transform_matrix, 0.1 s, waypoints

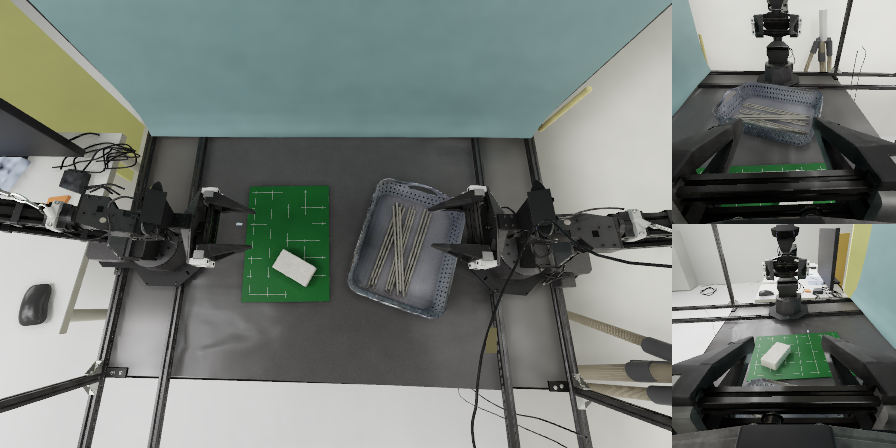R 5 -190 290, 0 100 0, 100 0 -2, 65. L 0 175 264, 0 -100 -5, -100 0 3, 65. Camera -141 -5 809, 27 1 -96, 2 -100 0
right matrix: 0.023 1.000 0.002 0.005 0.001 -0.002 1.000 -0.190 1.000 -0.023 -0.001 0.290; gripper: 0.065
left matrix: 0.028 -1.000 0.002 0.000 -0.050 -0.004 -0.999 0.175 0.998 0.027 -0.050 0.264; gripper: 0.065

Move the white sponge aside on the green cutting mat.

left matrix: -0.006 -1.000 -0.011 -0.009 -0.188 0.012 -0.982 0.155 0.982 -0.004 -0.189 0.254
